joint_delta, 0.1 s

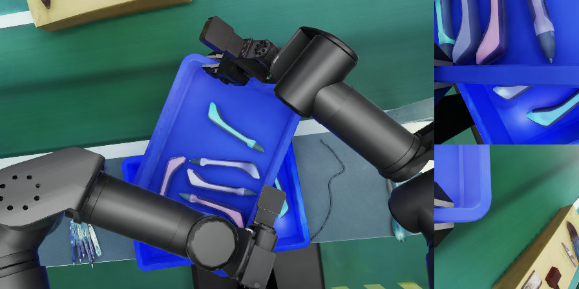R joints -49 -20 54 -81 -32 51 25, 544 29 145, 30 63 -72, 87 -49 -7, 17. L joints -83 16 -119 -129 165 3 76, 113 10 146, -21 16 -96, -49 -87 -4, 17. Camera 320 -30 861, 5 10 -99, -12 -99 -10

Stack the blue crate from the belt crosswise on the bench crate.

R486516535502513486534483 L526485510479501403510483
